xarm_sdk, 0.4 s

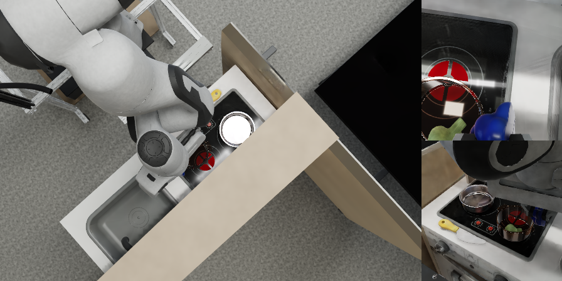R 363 -92 85, 15 -3 -99, 13 -99 5, 18. Camera 418 -10 1217, -4 2 -100, 67 74 -1
arm.set_servo_cartesian([363.2, -92.2, 85.0, 177.0, -8.3, 7.9])
arm.set_gripper_position(191)

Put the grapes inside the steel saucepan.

arm.set_servo_cartesian([362.5, -27.4, 94.5, 176.9, -8.8, 9.4])
arm.set_gripper_position(0)
